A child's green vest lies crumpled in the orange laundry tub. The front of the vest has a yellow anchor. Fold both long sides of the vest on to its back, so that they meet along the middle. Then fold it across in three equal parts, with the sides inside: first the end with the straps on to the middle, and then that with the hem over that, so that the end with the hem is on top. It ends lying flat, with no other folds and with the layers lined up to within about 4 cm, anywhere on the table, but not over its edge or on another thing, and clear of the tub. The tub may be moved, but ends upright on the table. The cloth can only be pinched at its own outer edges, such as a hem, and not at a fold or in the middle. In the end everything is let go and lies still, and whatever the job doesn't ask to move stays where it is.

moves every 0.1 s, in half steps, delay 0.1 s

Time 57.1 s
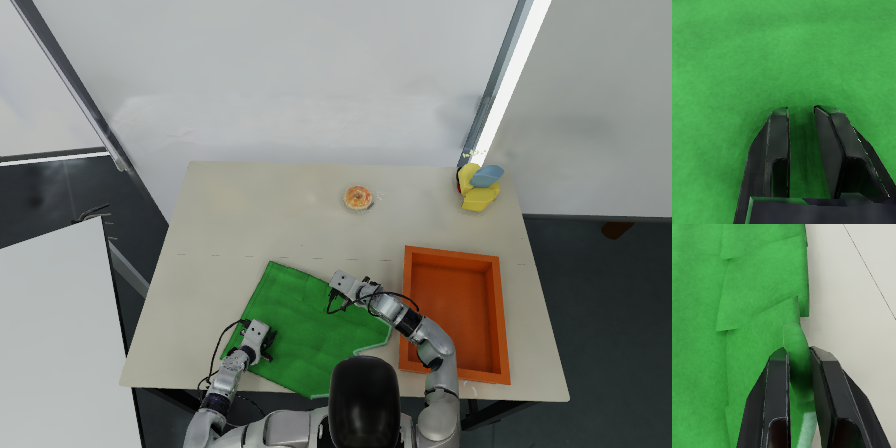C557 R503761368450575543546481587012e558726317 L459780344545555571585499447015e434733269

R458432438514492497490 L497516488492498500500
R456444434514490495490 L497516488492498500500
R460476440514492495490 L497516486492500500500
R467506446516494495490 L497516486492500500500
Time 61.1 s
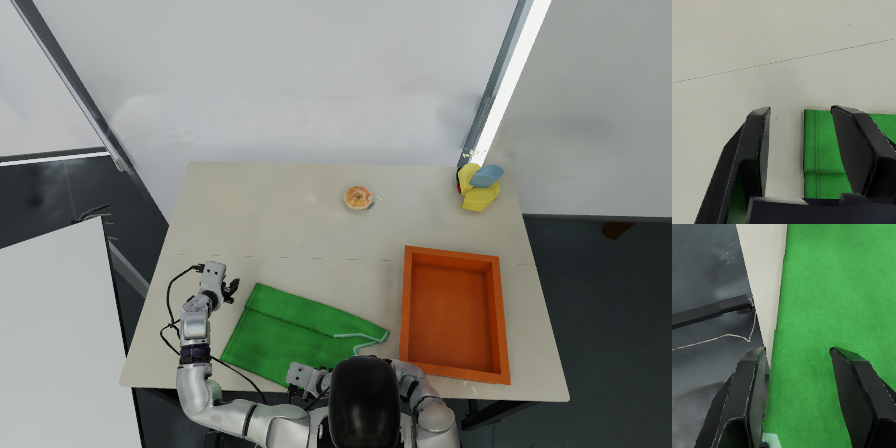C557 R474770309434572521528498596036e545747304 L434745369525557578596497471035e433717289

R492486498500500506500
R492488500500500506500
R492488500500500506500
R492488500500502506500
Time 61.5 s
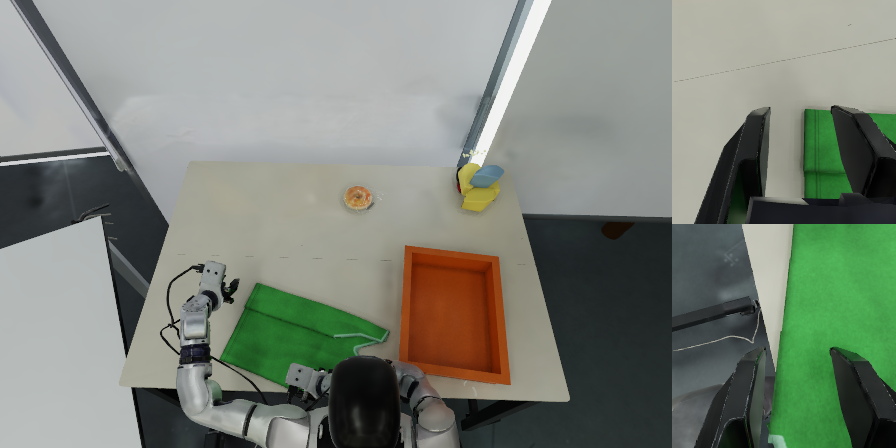C557 R473770309434572520527498596036e545747304 L434745369525557578596497471035e433717289

R494488500
R496492500
R498494500
R498496500
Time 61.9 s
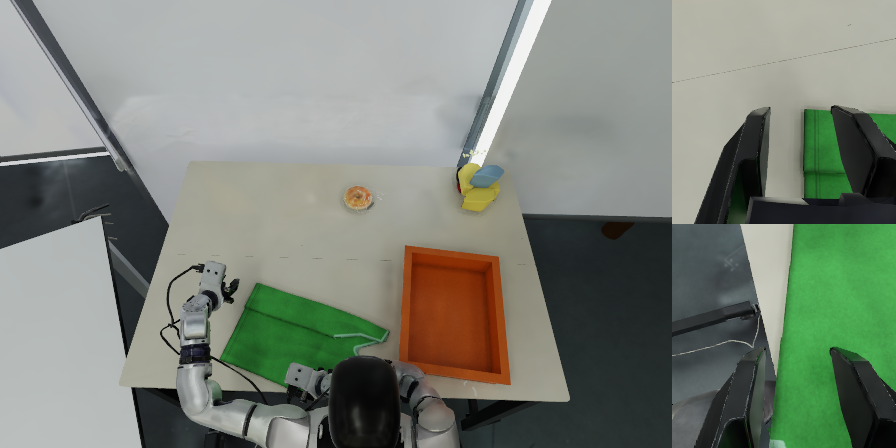C557 R473769309432571521528498596036e545747304 L434745369525557578596497471035e433717289

hold
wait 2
R482518503
R466532506500504500500
R463542512502506498500
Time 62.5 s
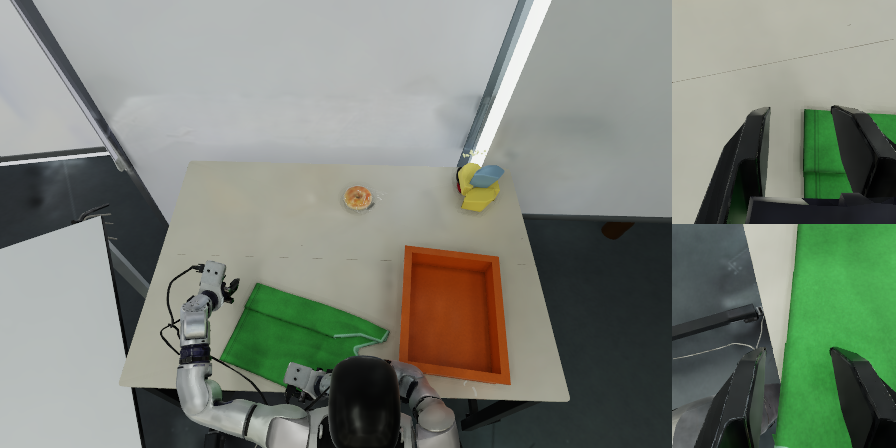C557 R471770309431570520528500596036e544747304 L434745369525557578596497471035e433717289

R475532512502506498500
R483530511
R484526509502504498500
R484526507
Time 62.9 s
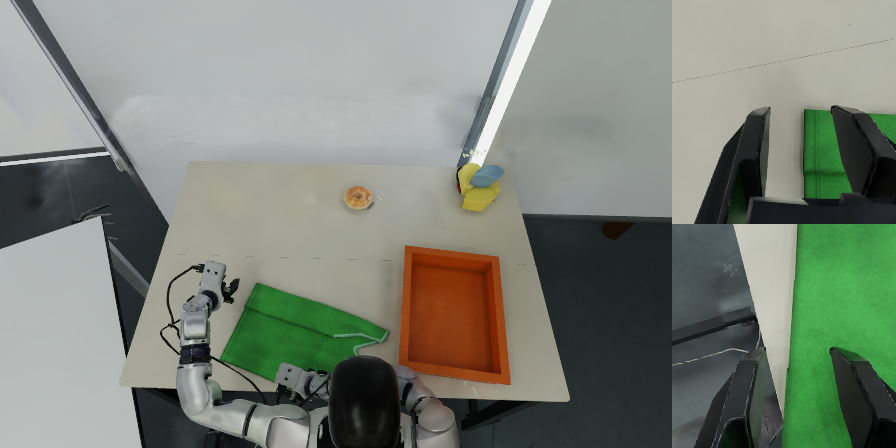C557 R466775310432570522531500595036e540747303 L434745369525557578596497471035e433717289

R488522507
R492518504
R496516504
R498516502
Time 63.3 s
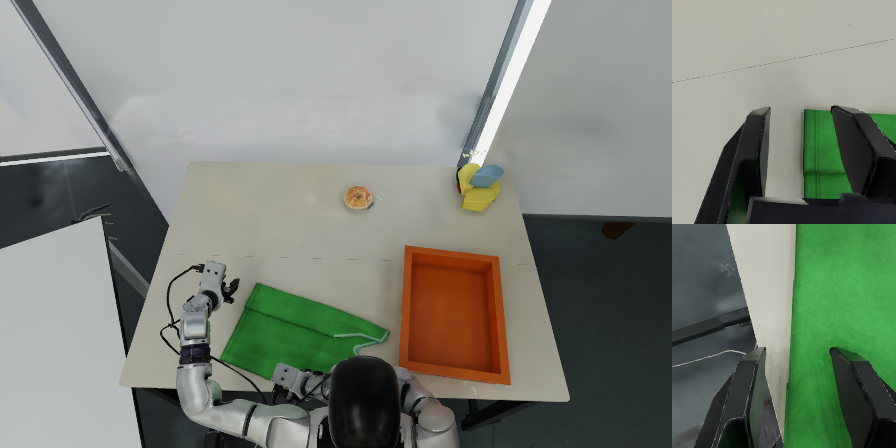C557 R464778311433571522532500595036e539747302 L434745369525557578596497471035e433717289

R500520502
R500520502
R502516502502502500464
R504514504502502498464
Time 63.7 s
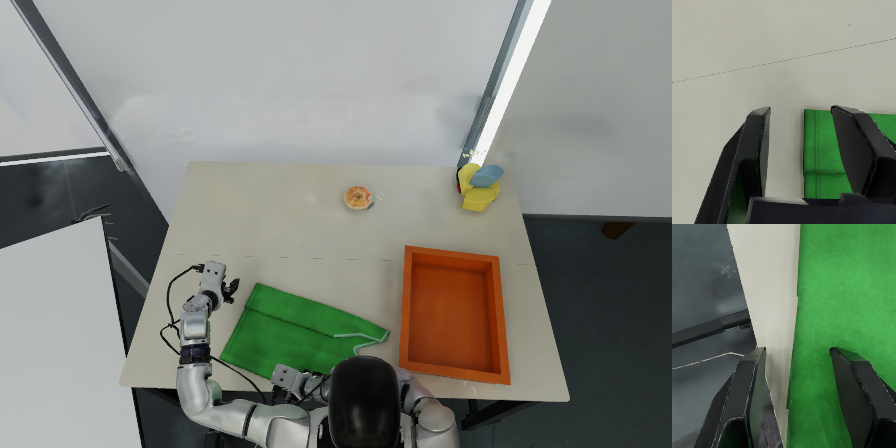C557 R463779311432569523532500595029e539747302 L434745369525557578596497471035e433717289

R506512496500500496479
R508512500502500494489
R508512500502500496489
R506512498500500496489
